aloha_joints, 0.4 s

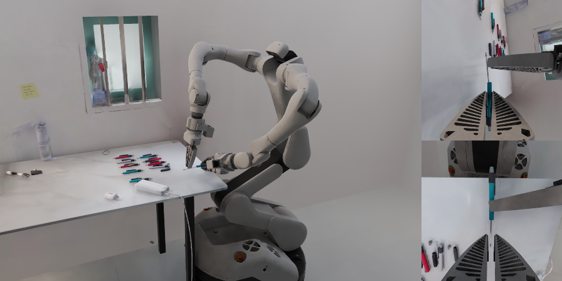R joints 37 -12 -123 -96 -4 11 57, 482 39 59, 19 1 -98, -8 100 0, 12. L joints -21 73 145 -114 -130 6 -27, 409 45 46, 32 -86 -39, -3 -42 91, 9. Camera 975 1682 810, -32 -88 -34, -94 35 0
[-0.367, 1.281, 2.535, -1.991, -2.273, 0.103, -0.477, 0.08, 0.640, -0.217, -2.144, -1.677, -0.073, 0.197, 0.988, 0.10]

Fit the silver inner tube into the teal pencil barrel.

[-0.367, 1.281, 2.535, -1.991, -2.273, 0.103, -0.477, 0.00, 0.623, -0.209, -2.151, -1.668, -0.083, 0.193, 0.978, 0.12]
